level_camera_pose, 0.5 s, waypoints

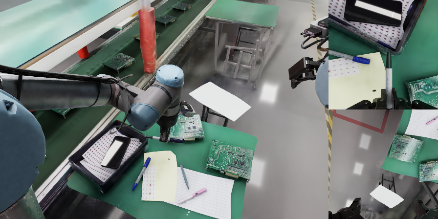R 367 335 432, 7 88 46, -99 1 12, 88. L 3 650 516, -4 100 9, 15 -8 98, 10. Camera 756, 0 70 72, 100 0 0
R592584358507588546401501512088 L501663379496600509515492598010

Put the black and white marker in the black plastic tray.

L461661377482596521451473583000
